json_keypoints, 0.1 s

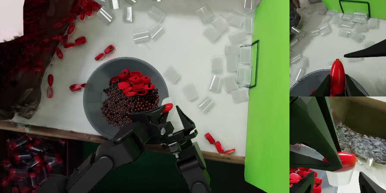R 576 -92 190, 93 38 4, 35 -89 31, 57. L 582 -75 215, 57 -62 -55, -82 -45 -34, 18. Camera 563 -22 1298, 6 0 -100, -2 -100 0
{"right": {"points": [464.9, -137.8, 185.9, 562.5, -58.5, 178.7, 589.3, -126.4, 202.2]}, "left": {"points": [514.2, -0.6, 280.7, 566.6, -83.3, 208.8, 597.6, -66.3, 221.7]}}

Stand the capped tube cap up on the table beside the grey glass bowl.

{"right": {"points": [464.4, -144.1, 173.6, 562.4, -65.9, 161.0, 589.4, -133.3, 185.1]}, "left": {"points": [515.2, 2.3, 287.3, 574.7, -78.4, 220.2, 593.8, -67.7, 228.5]}}
